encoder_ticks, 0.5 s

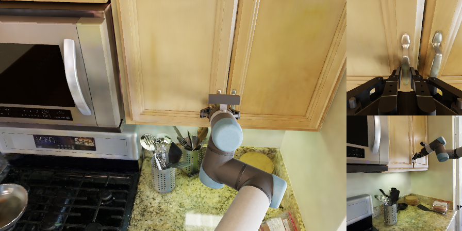R joints -209 -89 95 -161 -63 -12, 678 -98 603, 93 0 -37, 0 -100 0, 16. Camera -117 -5 1166, 80 7 -60, 8 -100 0
-334,1037,3125,218,1334,1915,16

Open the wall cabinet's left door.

-337,1013,3150,217,1332,1916,0
